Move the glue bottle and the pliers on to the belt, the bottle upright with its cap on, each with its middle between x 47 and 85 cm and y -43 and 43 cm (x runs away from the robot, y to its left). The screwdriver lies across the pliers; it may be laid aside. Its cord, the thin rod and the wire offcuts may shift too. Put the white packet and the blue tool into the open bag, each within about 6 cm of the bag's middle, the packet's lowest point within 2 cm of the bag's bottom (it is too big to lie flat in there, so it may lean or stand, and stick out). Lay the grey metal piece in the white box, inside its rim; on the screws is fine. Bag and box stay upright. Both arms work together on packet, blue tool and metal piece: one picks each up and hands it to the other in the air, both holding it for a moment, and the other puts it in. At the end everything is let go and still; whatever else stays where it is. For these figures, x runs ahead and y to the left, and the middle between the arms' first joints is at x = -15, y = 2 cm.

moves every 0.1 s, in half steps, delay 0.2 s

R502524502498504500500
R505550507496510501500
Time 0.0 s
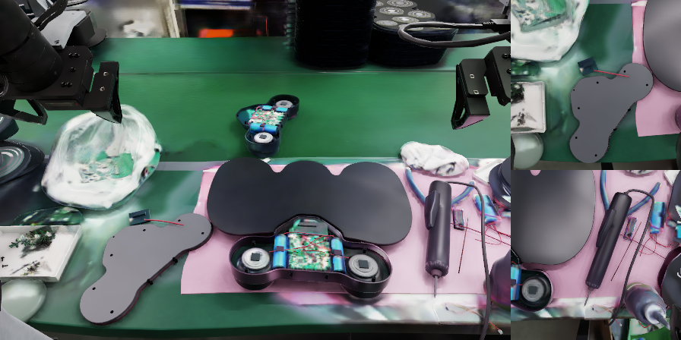C541 R574565345502590544600500497098 L442564350502589546600500497098

R506572510496514501462
R509572516502518500462
R512558519507520497481
R513554523509522496500
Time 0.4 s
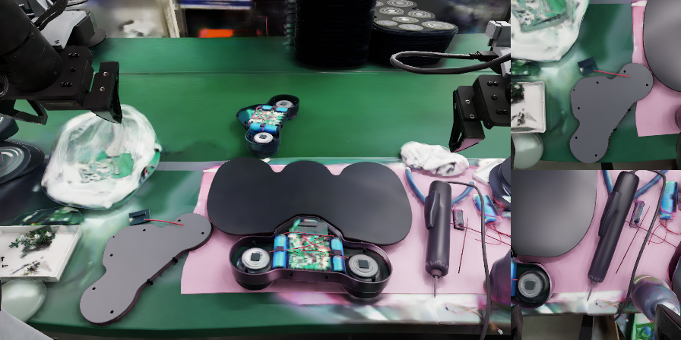C541 R574576344500593537600502494070 L442564350502589546600500497098

R515556526509522496500
R515564526507522495500
R517566526507524495500
R516566528507524495500
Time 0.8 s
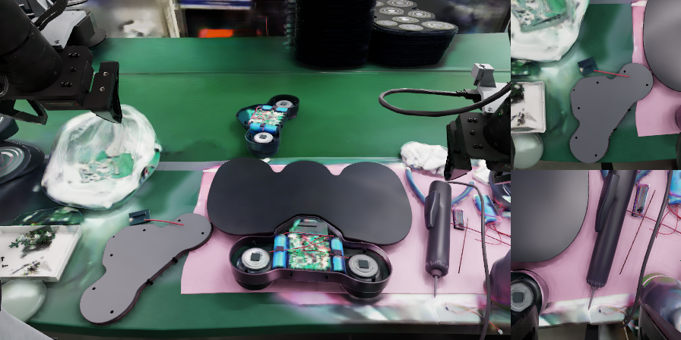C541 R574589345502594533599503485060 L442564350502589546600500497098

R518568529507524495500
R518570531507522495500
R516568530505520495500
R514560528503518495500
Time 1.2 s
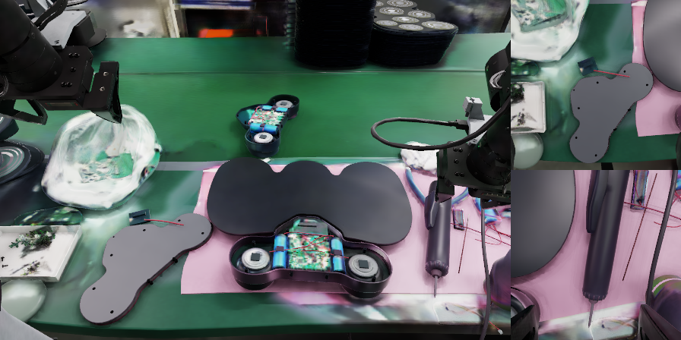C541 R575602346505595532597502476060 L442564350502589546600500497098

R514546528505516495500
R514528521505514495500
R512524519505512495500
R511522515503510495500
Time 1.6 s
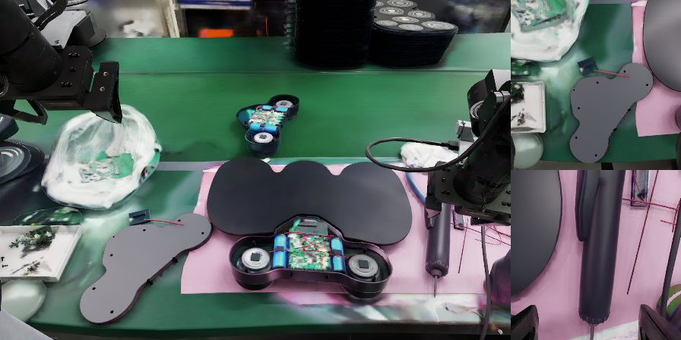C541 R576612349508595530595502470060 L442564350502589546600500497098

R510526510501510496500
R508526508501510496500
R508522508501508496500
R507522508501508496500
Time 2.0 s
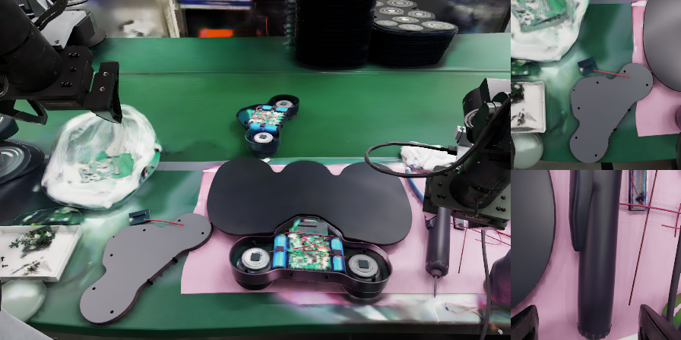C541 R577616350509595531594502466060 L442564350502589546600500497098

R507520508499508496500
R507518506499506496500
R507512506499506496500
R507508504501504496500
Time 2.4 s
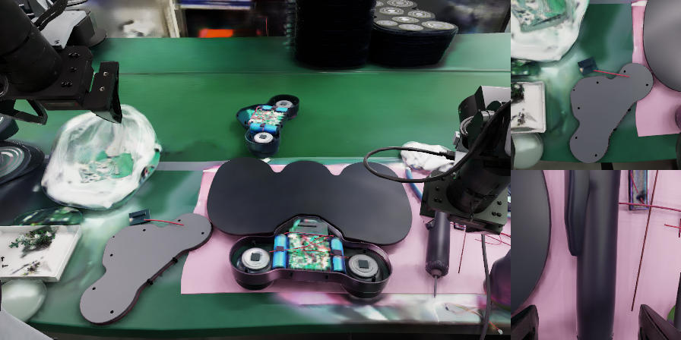C541 R577618351510595531593502464060 L442564350502589546600500497098

R505506503
R506506501
R506506501
R506506501
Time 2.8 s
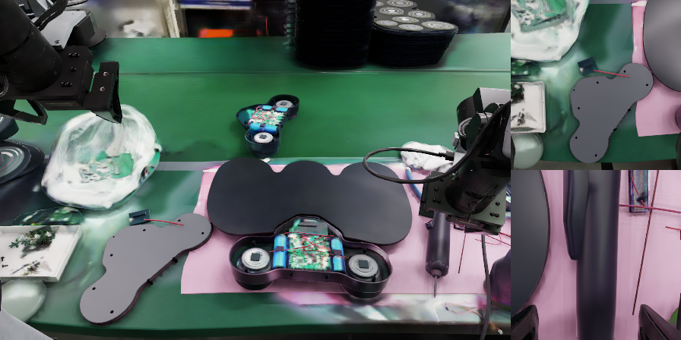C541 R577619351510595531593502464060 L442564350502589546600500497098

R504506499
R502504498
hold
hold
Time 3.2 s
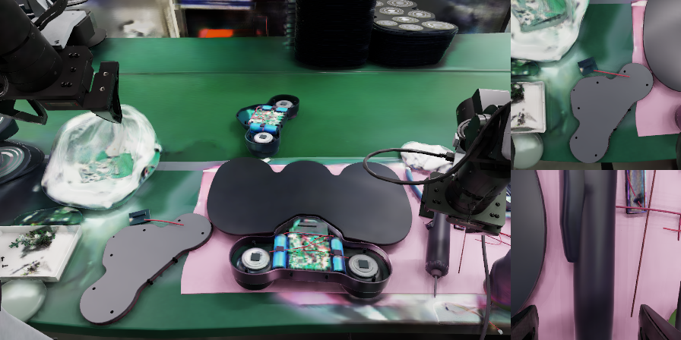C541 R578620351512594531593501463060 L442564350502589546600500497098

hold
hold
R503522507500502500500
R507544514
R510560519
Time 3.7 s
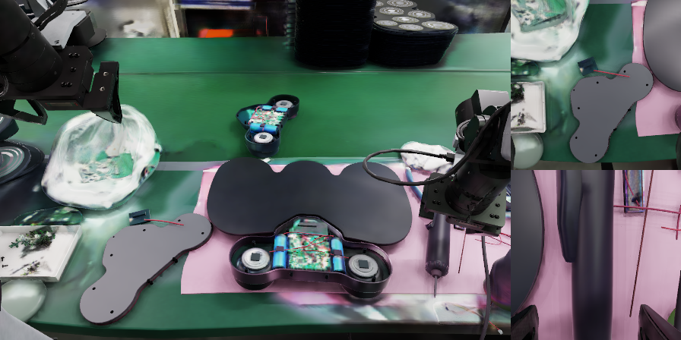C541 R578620351513594531593500462060 L442564350502589546600500497098

R511558523
R514544528
R513538532506502499500
R511522525506500499500
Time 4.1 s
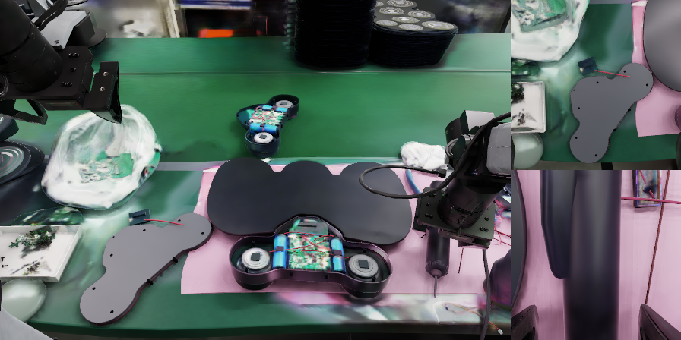C541 R578630352512595527592499462060 L442564350502589546600500497098

R509510516
R506498510
R507496506
R506496501
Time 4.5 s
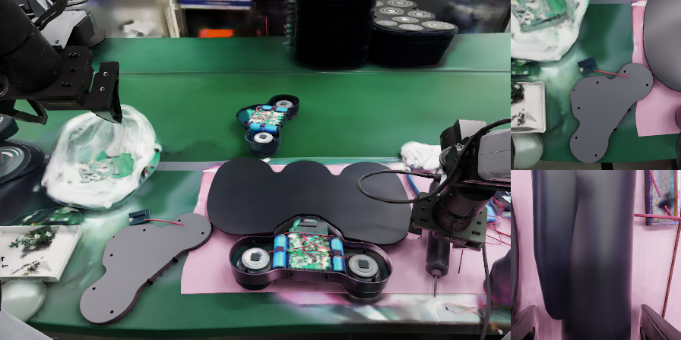C541 R579634355512595529592500462060 L442564350502589546600500497098

R506498499
R504498499502500500460
R502498498500500500460
R500498500500500500480
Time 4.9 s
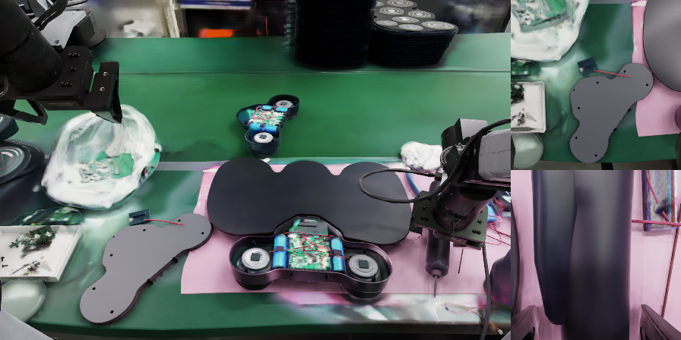C541 R580634356513595530592500461051 L442564350502589546600500497098

R496498501502498502486
R496498501502498502486
R496498501502498502486
R496464501
R498432502
R468410515499508504490
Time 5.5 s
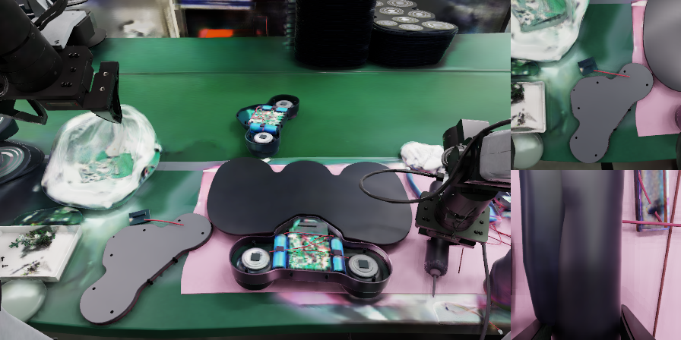C541 R580634355514595529592499461035 L442564350502589546600500497098

R438392538499516504490
R422402558503524505490
R418422564505530503490
R431452550497536503490
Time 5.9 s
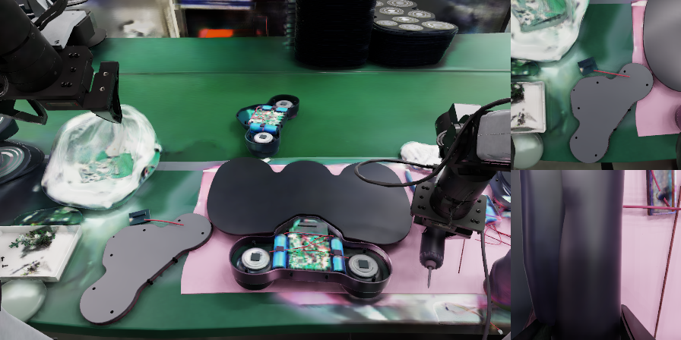C541 R574626356510596525592501460035 L442564350502589546600500497098

R465476527494532499490
R465474529497532497490
R457464538499534496490
R441458553501536496490
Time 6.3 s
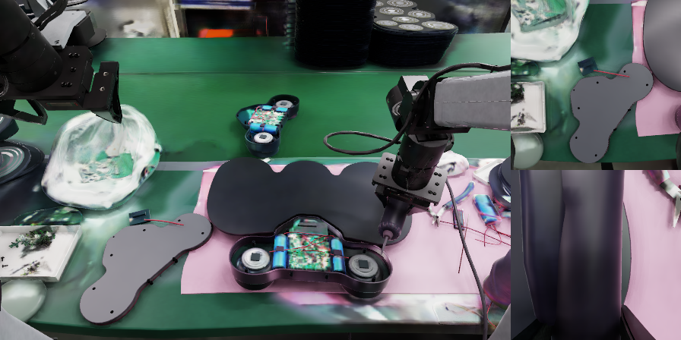C541 R561622363508597521587504451035 L442564350502589546600500497098

R455460545505528497490
R456468540503528495490
R455474537499532494490
R445478545498534491490
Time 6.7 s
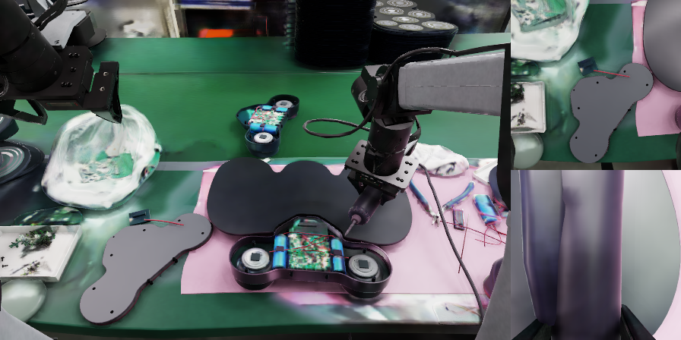C541 R551620369508598518582505442035 L442564350502589546600500497098

R431482550502532492490
R430484546502532490490
R446482539503532488490
R451486538501532486490
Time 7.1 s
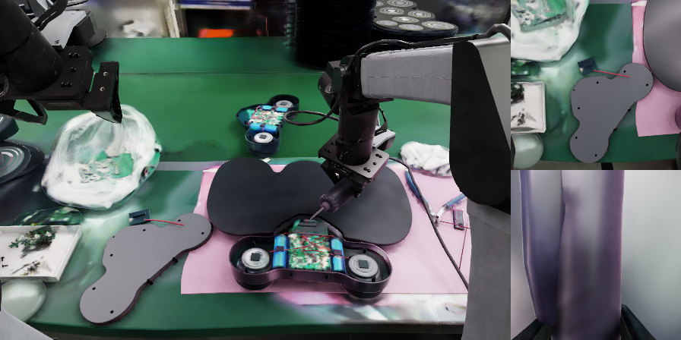C541 R542620374508599515575503434035 L442564350502589546600500497098

R451488536501534486490
R468486526502528484490
R471490520502524484490
R479492514500522484490
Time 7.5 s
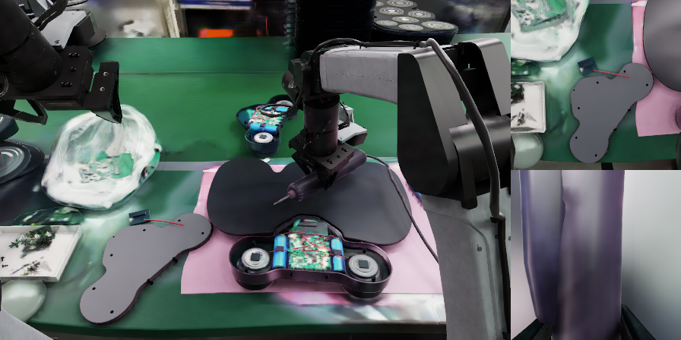C541 R528622383510599513565503424035 L442564350502589546600500497098

R487490513500520484490
R496500507502516484490
R506504499502512484490
R511506496502510484490
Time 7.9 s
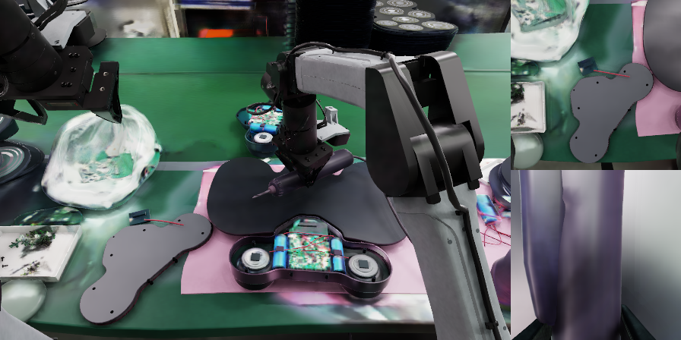C541 R521625386511599511559503419035 L442564350502589546600500497098

R513506499502506484490
R513510499502506484490
R513514499502504484490
R512516501503504484490
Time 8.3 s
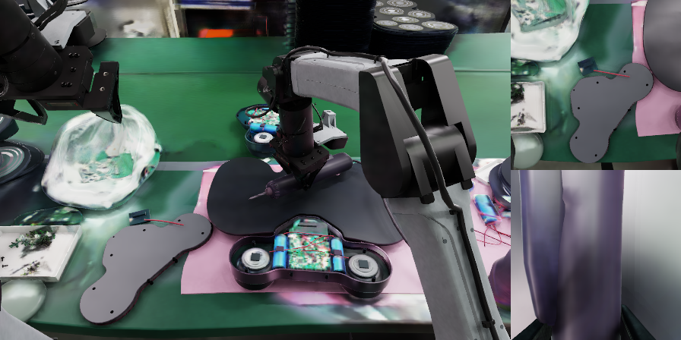C541 R521626386512599510556502417035 L442564350502589546600500497098

R512518501503502484490
R512516503503502484490
R511510505505502485490
R511504505505502487490
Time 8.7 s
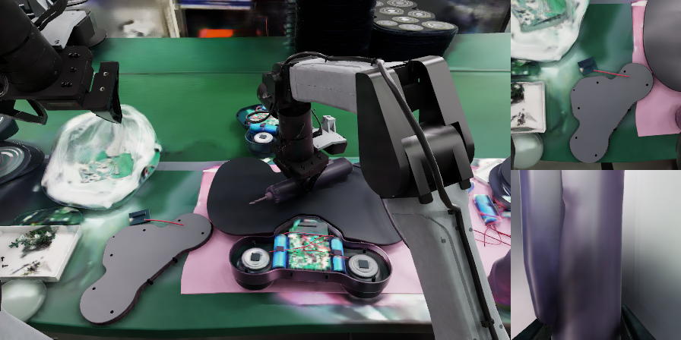C541 R521629385513599509556501417035 L442564350502589546600500497098

R512504503503502486490
R512504503503504488490
R512504503503504488490
R512502503503504488490
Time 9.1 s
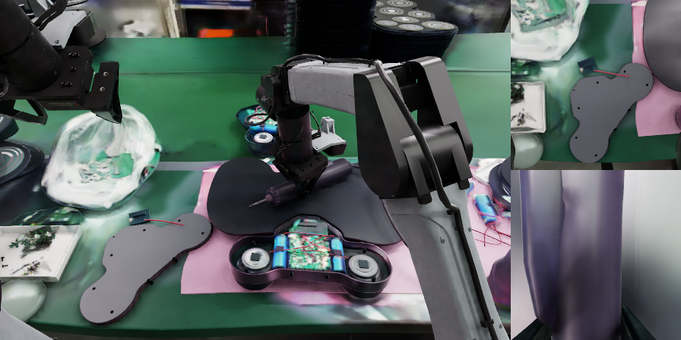C541 R521630385514599510556500417035 L442564350502589546600500497098

R512504503503502488490
R512502503502502490490
R509502504502502492490
R509502504501502494490
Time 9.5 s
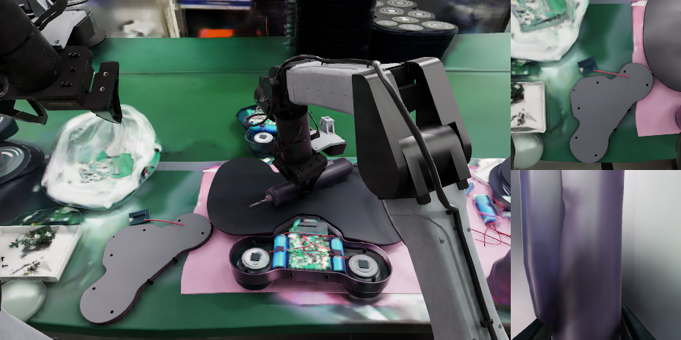C541 R521630385516598511556500417035 L442564350502589546600500497098

R507502504
R505502503
R503502503
R503502503
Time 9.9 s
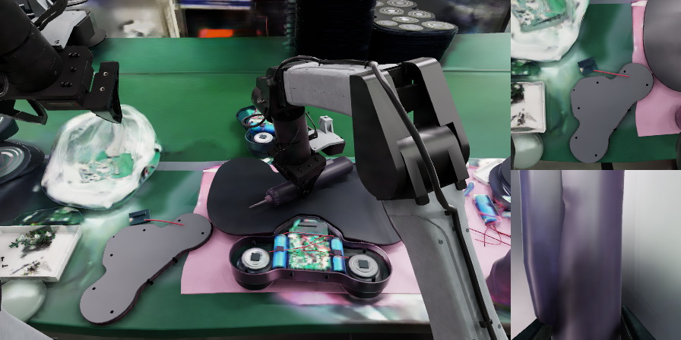C541 R521629385518598511556500417035 L442564350502589546600500497098

R503502503
R503502503
R503502503
R503502503
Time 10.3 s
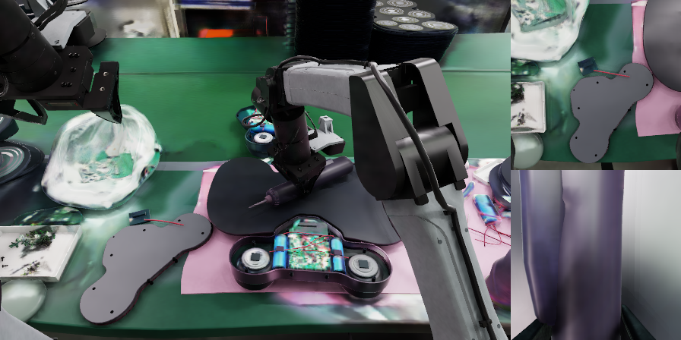C541 R521629385518598511556499417035 L442564350502589546600500497098

R504502501
R503502503
R503502503
R504502501
R504502501
R504502501
R504502499
R504502499498500498523
R504500499498500498523
R497498497498500502517
R484490490496498509500
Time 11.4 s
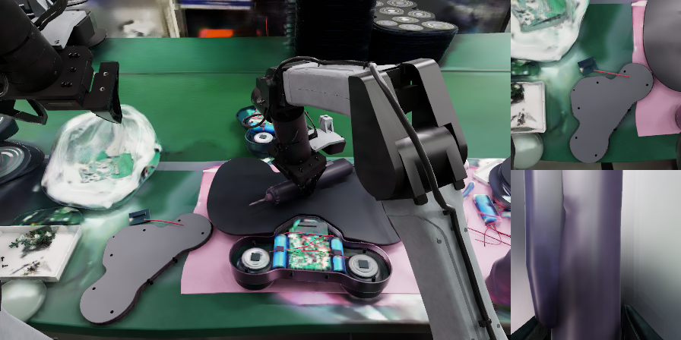C541 R523630387522597512555498417049 L442564350502589546600500497098

R478452489495498511500
R476416489495498513500
R486380479495494511500
R499370457490490506500
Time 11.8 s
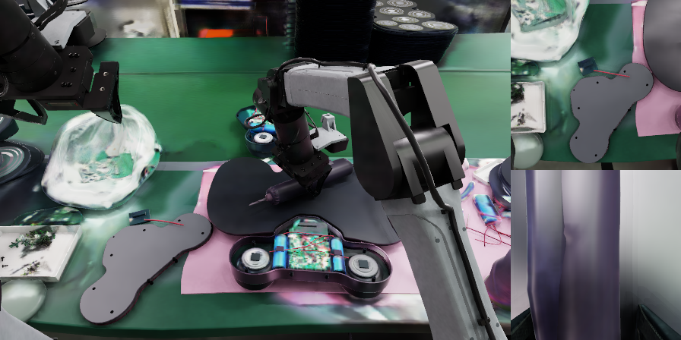C541 R524628389524596515555499416057 L442564350502589546600500497098

R520394427487482501500
R533402415492474498500
R545406406498468498500
R546406414504462499500
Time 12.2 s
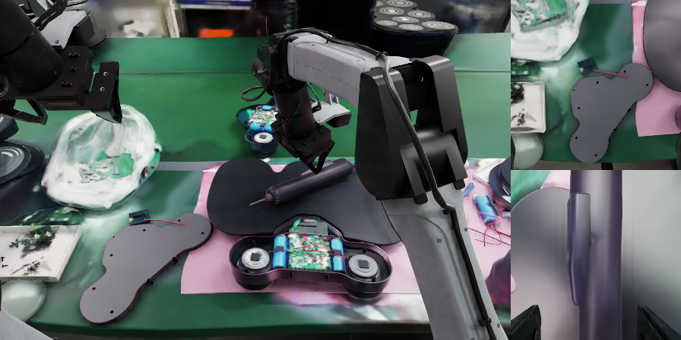C541 R525616389524596517557500418057 L442564350502589546600500497098

R527424442509468504500
R523432454511466505540
R523438452512462503540
R527440444512462503521
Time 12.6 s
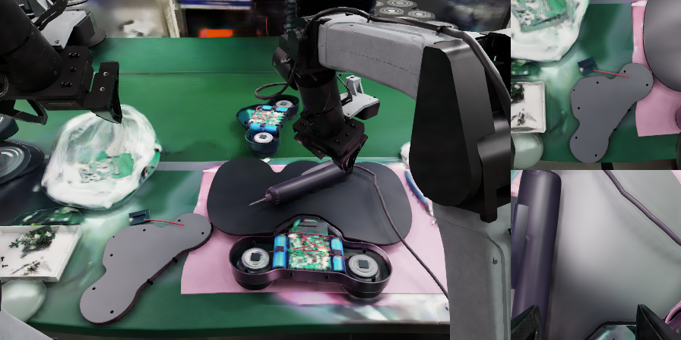C541 R535605377528594520566496425067 L442564350502589546600500497098

R531428441516460503500
R533424444518458502500
R531430443518458502500
R531438441518458500500
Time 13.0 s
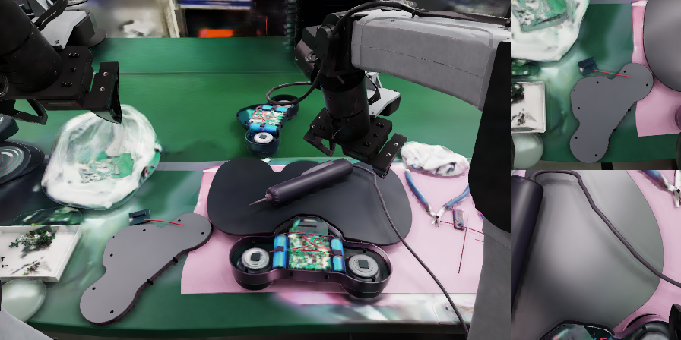C541 R543599369529592527575495435097 L442564350502589546600500497098

R532446437519460498500
R529454443518462500500
R529458443521464498500
R529462441523466499500
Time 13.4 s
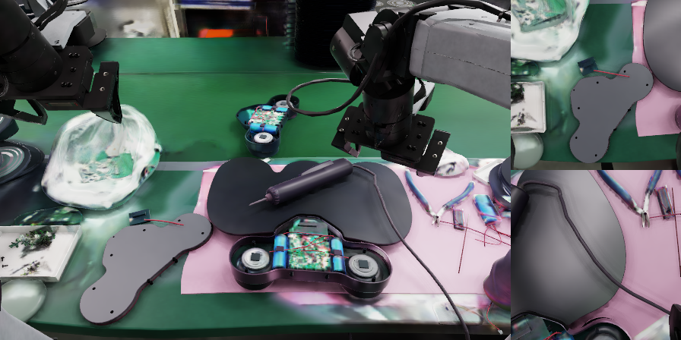C541 R552592359529588538584496446097 L442564350502589546600500497098

R522470447522468501500
R522470446525470499500
R524476446529470500500
R514482454524472501500
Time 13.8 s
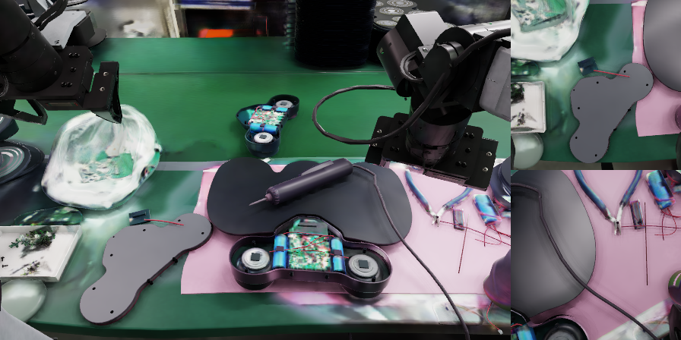C541 R561588350530583547588495453097 L442564350502589546600500497098

R515482452528472502500
R512482454530470503500
R502490462526470504500
R500484461528468504500
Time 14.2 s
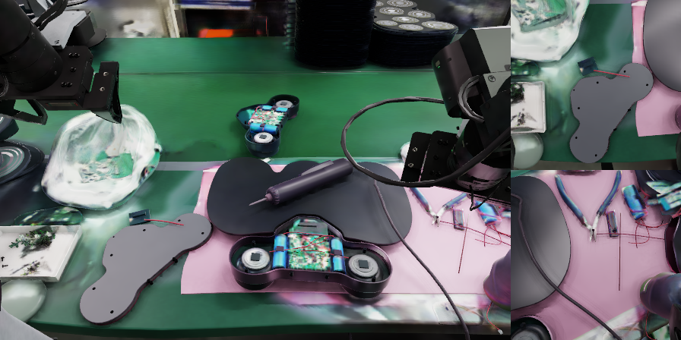C541 R570587340532576556589494456097 L442564350502589546600500497098

R498486463530464503500
R500490461530464503500
R490484469531460501500
R476480489529456500500
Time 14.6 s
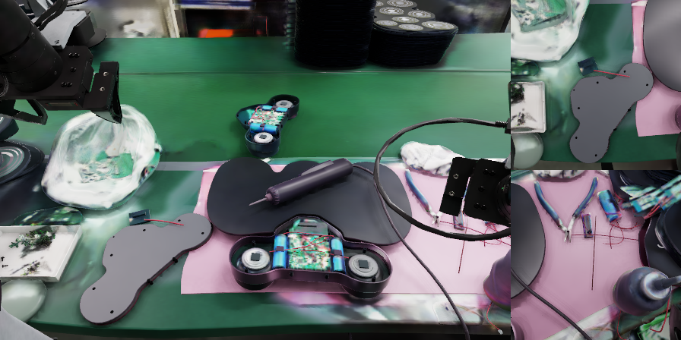C541 R579587330535570562589495455097 L442564350502589546600500497098

R469484499526454502500
R462484504529452500500
R461480508529452498500
R457480511529450496500
